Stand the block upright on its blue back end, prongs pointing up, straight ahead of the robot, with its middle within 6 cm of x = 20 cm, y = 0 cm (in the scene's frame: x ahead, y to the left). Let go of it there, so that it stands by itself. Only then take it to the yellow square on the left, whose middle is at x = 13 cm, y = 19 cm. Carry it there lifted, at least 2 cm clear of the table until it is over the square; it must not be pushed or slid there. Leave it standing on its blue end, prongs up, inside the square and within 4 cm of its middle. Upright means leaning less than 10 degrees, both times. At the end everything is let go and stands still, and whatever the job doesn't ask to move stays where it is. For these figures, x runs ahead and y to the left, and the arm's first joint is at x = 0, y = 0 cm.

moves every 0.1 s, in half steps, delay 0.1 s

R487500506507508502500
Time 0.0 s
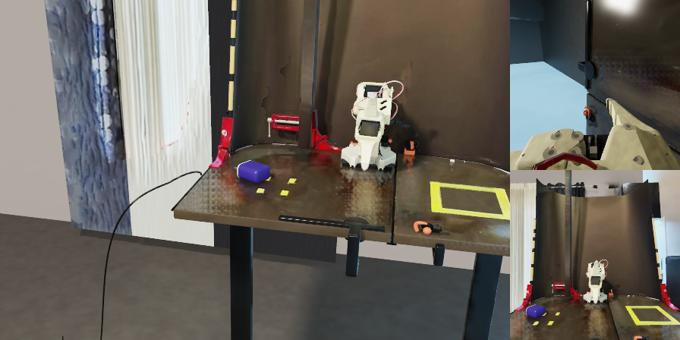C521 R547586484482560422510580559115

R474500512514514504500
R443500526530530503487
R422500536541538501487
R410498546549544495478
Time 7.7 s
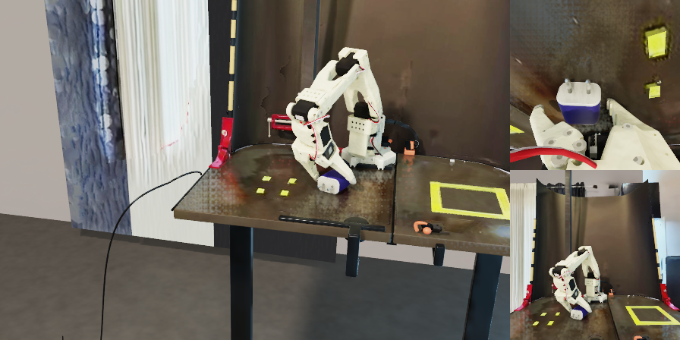C521 R533601499529589534418505557066

R506502495500496503466
R506502495498496501475
R505500496500498500483
R503500497501498502483
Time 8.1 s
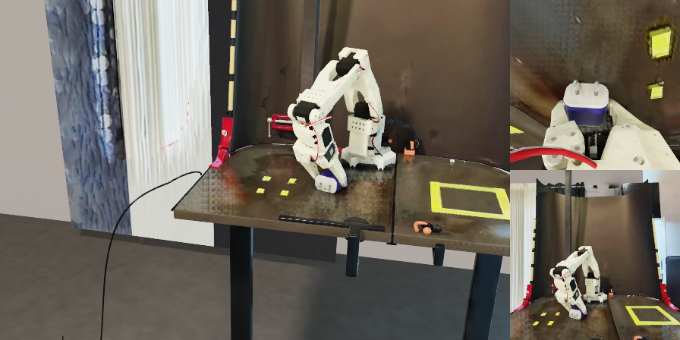C521 R533601499528589535417505556043

R503500497501498502483
R503500497
R503500497
hold
hold
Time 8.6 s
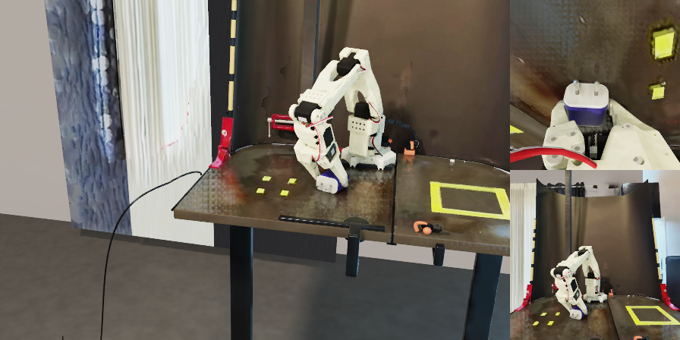C521 R534601499528589535417504555043

hold
R502488496492498507490
R503476492483496514490
R507468481465488527490
R509464474454484535490
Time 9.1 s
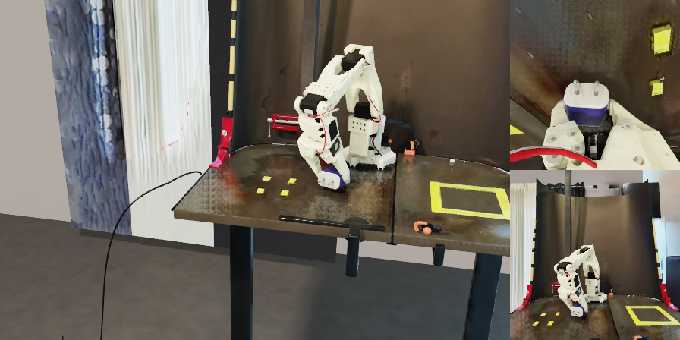C521 R534599498524592531416503554043

R512474468446484536490
R512488465444484536490
R515494466441484533490
R515494466440486531490
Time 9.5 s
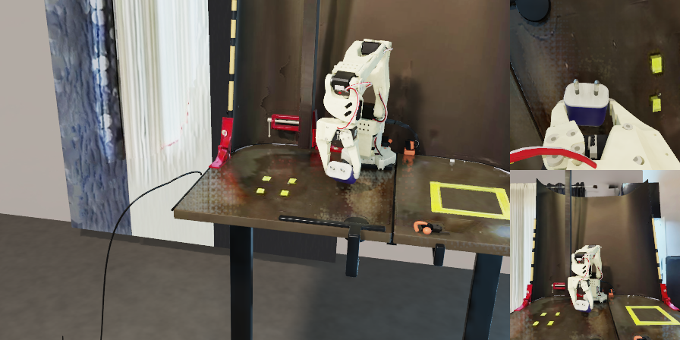C521 R537594490493599489409498542043

R515494466437486528490
R514492464436488527490
R515492466437488523490
R516492467439488521490
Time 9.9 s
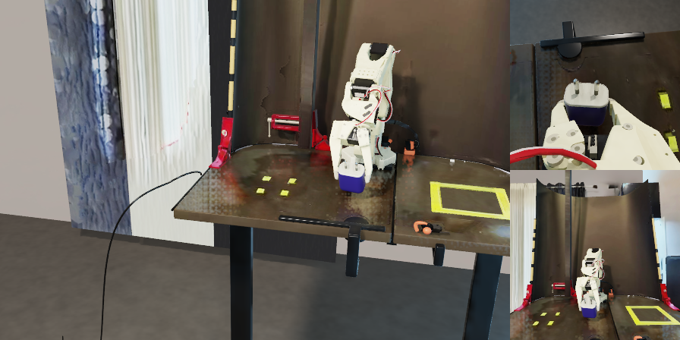C521 R539593482476580445406496534043

R512496474448490516490
R510502481458492513490
R506516489474496507490
R503524492483498504490
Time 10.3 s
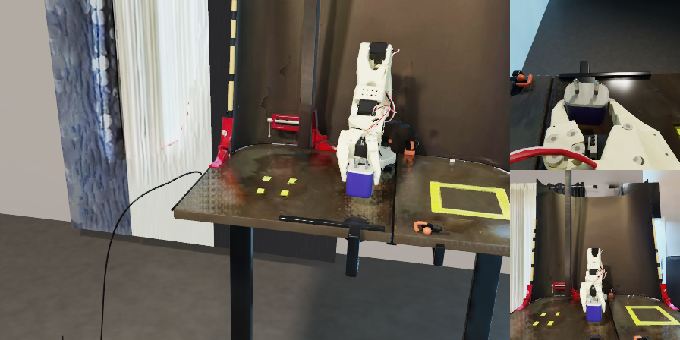C521 R541591477473552419405496530043

R500526497491500502490
R500524500
R499512498
R499506498
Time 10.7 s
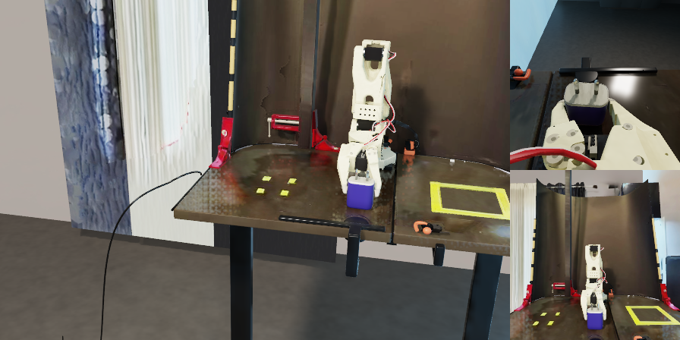C521 R542597476473546415404496529043

hold
hold
hold
R498504501502502499514
